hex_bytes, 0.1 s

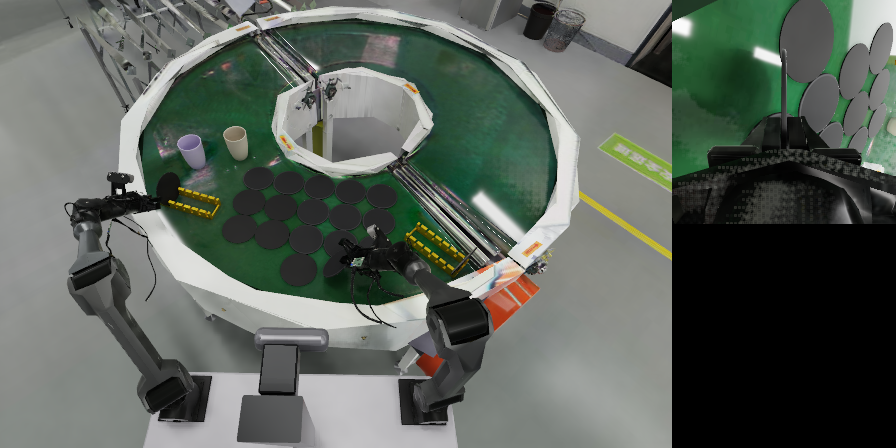R 58 908 488, -57 74 35, -65 -67 37, 4. L -538 889 687, 33 61 72, -94 18 28, 25. Camera 1011, 2 83 56, 100 -3 0

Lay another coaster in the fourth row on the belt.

8007DF82B8057EA7FDFFF81A84281B7F17F882AB7F
